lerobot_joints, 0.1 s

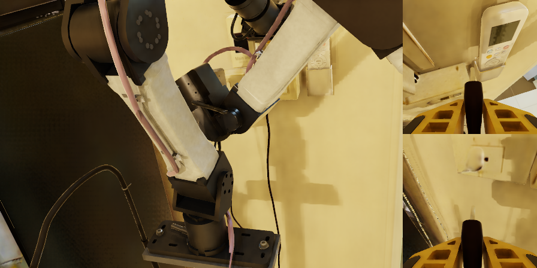R joints 72 126 78 19 48 23, 280 276 1361, 88 34 -33, 36 -93 -1, 15. L joints -11 69 61 -31 4 3, 352 132 1499, 75 -21 -63, -27 -96 -1, 15. Camera -403 -8 1687, 81 39 -44, 34 -92 -18
{"right_j1.pos": 72.4, "right_j2.pos": 126.3, "right_j3.pos": 78.4, "right_j4.pos": 18.8, "right_j5.pos": 47.5, "right_j6.pos": 22.7, "right_grip.pos": 16, "left_j1.pos": -11.1, "left_j2.pos": 68.9, "left_j3.pos": 60.7, "left_j4.pos": -31.2, "left_j5.pos": 3.8, "left_j6.pos": 3.3, "left_grip.pos": 16}

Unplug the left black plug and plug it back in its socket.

{"right_j1.pos": 72.9, "right_j2.pos": 136.1, "right_j3.pos": 99.3, "right_j4.pos": 1.7, "right_j5.pos": 60.9, "right_j6.pos": 31.7, "right_grip.pos": 0, "left_j1.pos": -11.7, "left_j2.pos": 69.4, "left_j3.pos": 59.9, "left_j4.pos": -29.5, "left_j5.pos": 3.1, "left_j6.pos": 2.4, "left_grip.pos": 0}
